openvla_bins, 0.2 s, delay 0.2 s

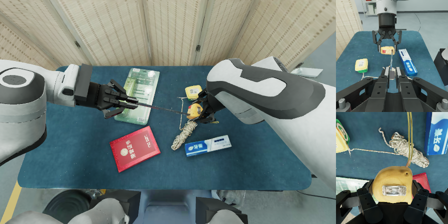R 118 -3 634, -50 33 80, -1 92 -38, 64. L -120 -29 497, 87 17 47, 1 93 -36, 11. Camera 766, -1 -38 -92

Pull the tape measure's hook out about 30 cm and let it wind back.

128 128 128 128 128 128 71 117 126 122 129 128 128 0
